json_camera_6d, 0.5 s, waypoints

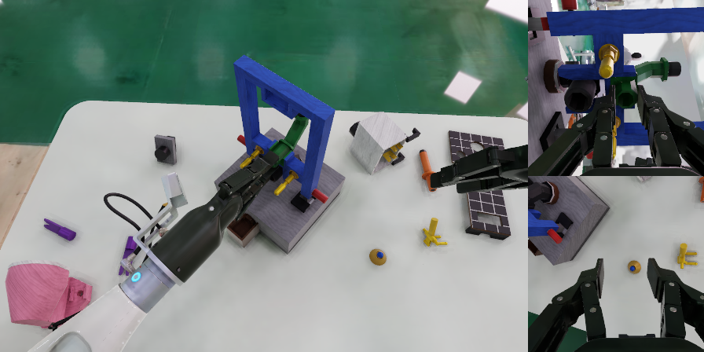R 274 10 475, -33 21 92, 94 17 30, 45. L 11 -23 559, 66 -67 35, -2 -48 -88, 22. Camera 651, -3 -49 -87
{"right": {"position": [0.274, 0.010, 0.475], "rotation": [0.095, -0.963, 0.254, 0.937, 0.172, 0.303], "gripper": 0.045}, "left": {"position": [0.011, -0.023, 0.559], "rotation": [-0.753, -0.569, 0.331, -0.024, -0.478, -0.878], "gripper": 0.022}}

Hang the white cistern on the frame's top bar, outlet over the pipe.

{"right": {"position": [0.274, 0.010, 0.475], "rotation": [0.095, -0.963, 0.254, 0.937, 0.172, 0.303], "gripper": 0.046}, "left": {"position": [0.008, -0.018, 0.558], "rotation": [-0.752, -0.570, 0.332, -0.023, -0.480, -0.877], "gripper": 0.010}}
